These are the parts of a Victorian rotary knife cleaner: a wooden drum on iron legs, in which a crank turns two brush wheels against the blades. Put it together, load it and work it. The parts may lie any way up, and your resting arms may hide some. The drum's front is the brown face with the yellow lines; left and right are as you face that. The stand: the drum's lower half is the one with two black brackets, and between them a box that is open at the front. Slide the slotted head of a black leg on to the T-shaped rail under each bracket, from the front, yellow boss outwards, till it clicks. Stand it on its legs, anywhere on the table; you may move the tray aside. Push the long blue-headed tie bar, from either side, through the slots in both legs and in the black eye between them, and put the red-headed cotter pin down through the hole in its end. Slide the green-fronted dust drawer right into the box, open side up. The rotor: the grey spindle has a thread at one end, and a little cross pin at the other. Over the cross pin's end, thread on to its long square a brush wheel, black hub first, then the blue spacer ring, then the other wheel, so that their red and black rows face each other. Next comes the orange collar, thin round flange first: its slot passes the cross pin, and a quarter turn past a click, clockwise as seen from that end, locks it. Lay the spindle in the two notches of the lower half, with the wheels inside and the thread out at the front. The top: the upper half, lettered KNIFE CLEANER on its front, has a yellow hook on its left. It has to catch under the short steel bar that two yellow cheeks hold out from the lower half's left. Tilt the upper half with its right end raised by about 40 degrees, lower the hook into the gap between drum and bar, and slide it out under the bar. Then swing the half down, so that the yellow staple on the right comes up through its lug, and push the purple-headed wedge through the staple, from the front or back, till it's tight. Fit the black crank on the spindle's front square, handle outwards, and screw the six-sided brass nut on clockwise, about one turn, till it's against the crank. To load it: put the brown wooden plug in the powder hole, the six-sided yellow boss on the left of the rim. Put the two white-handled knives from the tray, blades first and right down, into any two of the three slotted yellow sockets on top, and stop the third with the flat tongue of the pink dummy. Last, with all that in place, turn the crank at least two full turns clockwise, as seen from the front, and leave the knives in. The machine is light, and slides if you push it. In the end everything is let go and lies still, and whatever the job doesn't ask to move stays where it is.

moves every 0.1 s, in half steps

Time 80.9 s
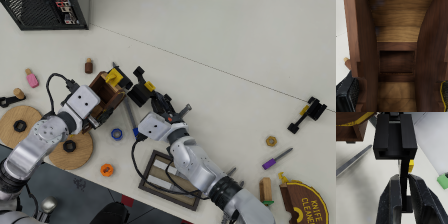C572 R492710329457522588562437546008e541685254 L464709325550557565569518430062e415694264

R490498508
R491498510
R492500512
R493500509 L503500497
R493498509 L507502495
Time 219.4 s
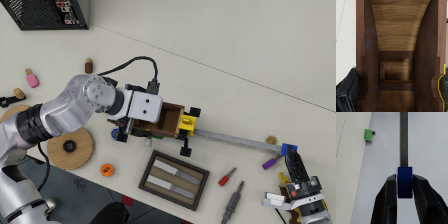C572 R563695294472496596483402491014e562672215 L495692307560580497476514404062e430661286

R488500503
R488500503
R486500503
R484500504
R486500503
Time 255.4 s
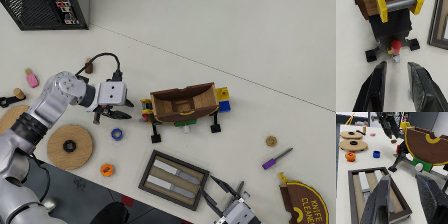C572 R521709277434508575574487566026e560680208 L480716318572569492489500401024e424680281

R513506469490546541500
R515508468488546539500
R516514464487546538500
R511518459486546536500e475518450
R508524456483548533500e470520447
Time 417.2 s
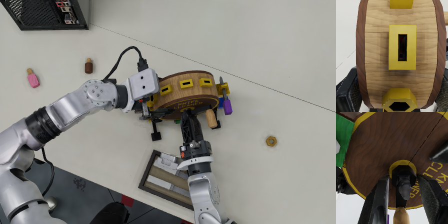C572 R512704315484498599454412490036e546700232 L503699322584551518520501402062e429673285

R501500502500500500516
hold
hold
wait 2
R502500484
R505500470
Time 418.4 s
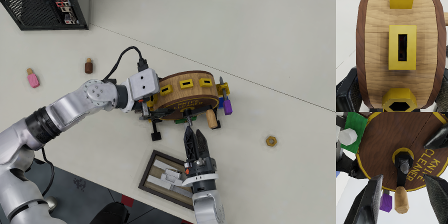C572 R515704305485498599455411492044e549700224 L503699322584551518520501402062e429673285

R496496484
R495498493
R496502495
R496502495
R496502495
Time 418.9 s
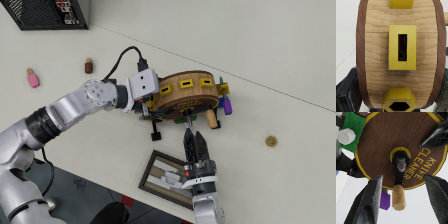C572 R514703305484498599455411491044e550699224 L503699322584551518520501402062e429673285

R498502494
hold
hold
hold
hold
R548506485502508514500
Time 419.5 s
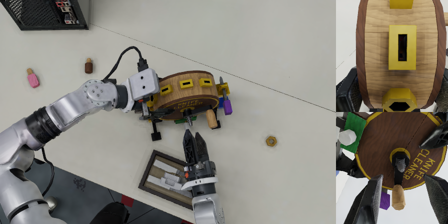C572 R515704303484497599455411490044e550699222 L503699322584551518520501402062e429673285

R595512468504516531500
R621514464506524547500
R617506470510526552500
R599506478509526555500
R588512482507526555500
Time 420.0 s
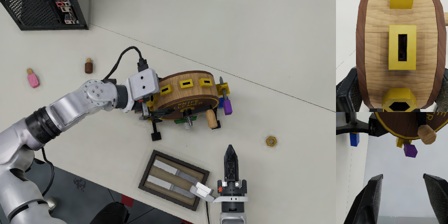C572 R537707296503491600485402492045e552697210 L503699322584551518520501402062e429673285

R572512486508526557500
R565514489508528557500
R556514490508528557500
R555516491508528557500
R552518490508526557500
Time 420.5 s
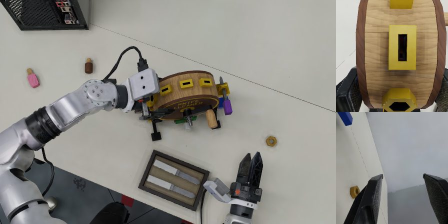C572 R550710293528491596523404485045e547700206 L503699322584551518520501402062e429673285

R548518491507526555500
R545518493507526555500
R542518492508528557500
R537518491508528557500
R536518492508526557500
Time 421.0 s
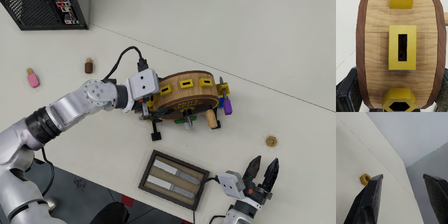C572 R559714291549501587555422471045e542705206 L503699322584551518520501402062e429673285

R534520493506526558500
R532520494506526558500
R528520495506526558500
R525520497508524557500
R519520499508524557500
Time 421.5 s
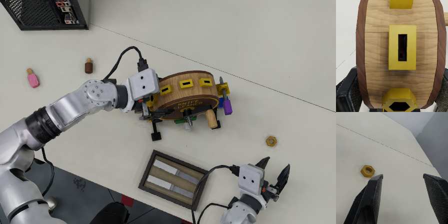C572 R565717290561518577573448455045e536710209 L503699322584551518520501402062e429673285

R513520501508524557500
R500520506508524557500
R489524509508522557500
R461526522508522557500
R438528534507520555500
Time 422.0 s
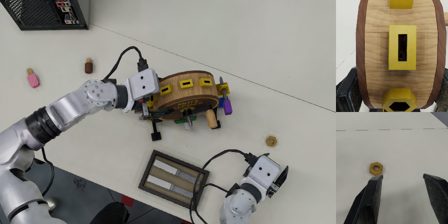C572 R566721291564540566575484436045e527713220 L503699322584551518520501402062e429673285

R449534540504512542500
R473542541502506525500
R493538537501500513500
R499530535503498507500
R497516525503496503500
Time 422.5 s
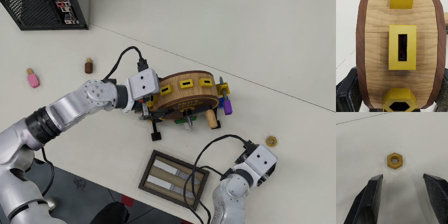C572 R562730298561552560571499430045e521713228 L503699322584551518520501402062e429673285

R494504517
R489496515504496500500
R488494513504494500500
R486492514504494500500
R486492514504494500500
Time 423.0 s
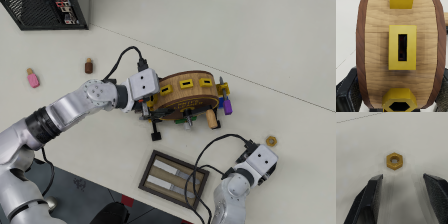C572 R563731298561551561571499430045e521713228 L503699322584551518520501402062e429673285

R487494512
R490496508
R493498505
R495498504
hold
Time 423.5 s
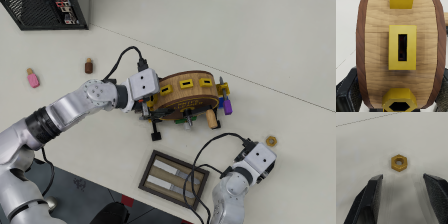C572 R562730300560550562572500431045e521713229 L503699322584551518520501402062e429673285

hold
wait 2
R510512513499498503500
R521522526
R528528527
R532528520
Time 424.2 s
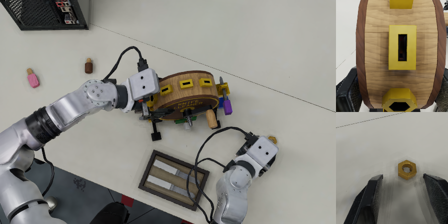C572 R563732304558551564574501432045e523712232 L503699322584551518520501402062e429673285

R527522513
R523516510
R522510506
R522508506
R518504501
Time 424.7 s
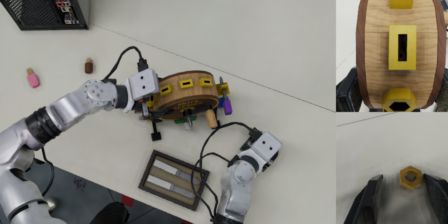C572 R566735308557552564574502432045e525710235 L503699322584551518520501402062e429673285

R514504497
R510504494497500499460
R510504494497500499460
R509504494497502499470
R507502495497502499477
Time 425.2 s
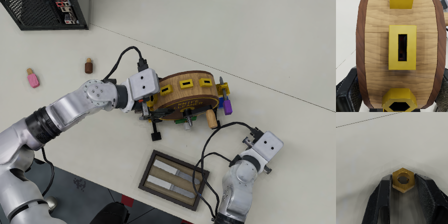C572 R567735308557551564574502433024e526710235 L503699322584551518520501402062e429673285

R507502495497502499477
R503502497498500501477
R503502497
hold
hold
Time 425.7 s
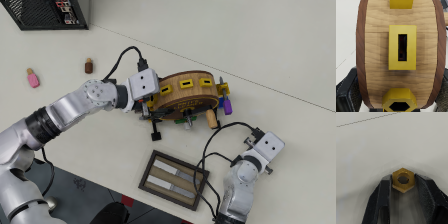C572 R568735308557551564574502432024e526710235 L503699322584551518520501402062e429673285

hold
hold
R498492494
R494480491500498500490
R484474470502488499490
R474468457504480499490
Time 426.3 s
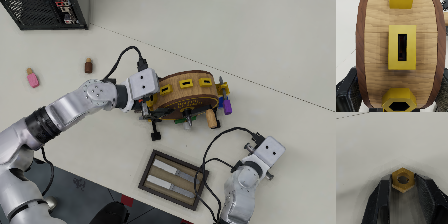C572 R567735302556554563575499434024e526711231 L503699322584551518520501402062e429673285

R465470451506474500490
R461476462509472501490
R466482469509476501490
R471488477509480501490
R476492484507484501490
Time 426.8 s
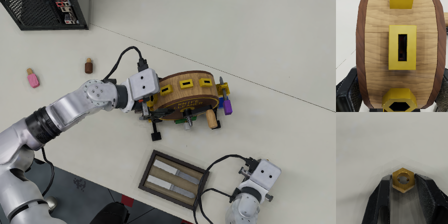C572 R562734292546554571584499446024e526714218 L503699322584551518520501402062e429673285

R481496486507488501490
R484494491509490501490
R486494493509492501490
R491490499506494500490
R494494500506496500490
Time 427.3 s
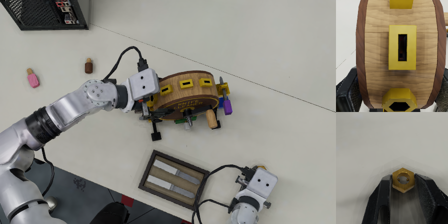C572 R559735288542553574587500451024e526713212 L503699322584551518520501402062e429673285

R493500499504496500490
R493502499504496500490
R497502499
R498504501
hold
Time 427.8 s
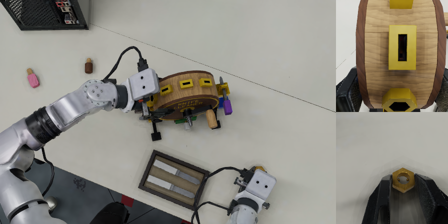C572 R558735288540552576588501453024e526713211 L503699322584551518520501402062e429673285

hold
hold
hold
hold
hold
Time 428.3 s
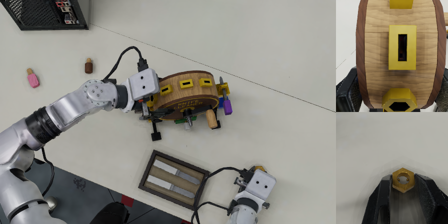C572 R558735288540551576588501453024e526713210 L503699322584551518520501402062e429673285

hold
R499502498501500502514
R499502498501500502511
R498488494500500500508
R498474490
